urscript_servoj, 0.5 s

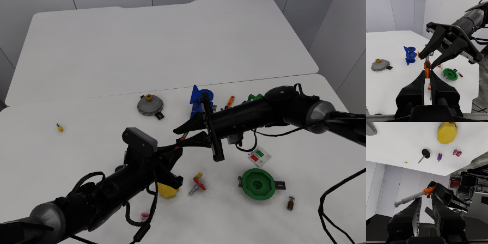R joints 19 107 -70 80 61 51, 328 13 215, 2 92 -40, -98 -7 -20, 21. L joints -38 88 -34 20 -32 -22, 311 30 185, 62 -70 -35, -70 -70 16, 9. Camera 14 44 688, 60 -6 -80, -10 -99 0
servoj([0.3397, 1.8759, -1.2211, 1.3961, 1.0596, 0.8871]) # right
rq_move(200) # right
servoj([-0.6664, 1.5431, -0.5898, 0.3548, -0.5593, -0.3766]) # left
rq_move(231) # left

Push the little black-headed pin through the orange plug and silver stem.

servoj([0.3758, 1.8400, -1.2556, 1.3687, 1.0480, 0.9642]) # right
rq_move(197) # right
servoj([-0.6680, 1.5430, -0.5889, 0.3394, -0.5683, -0.3703]) # left
rq_move(255) # left
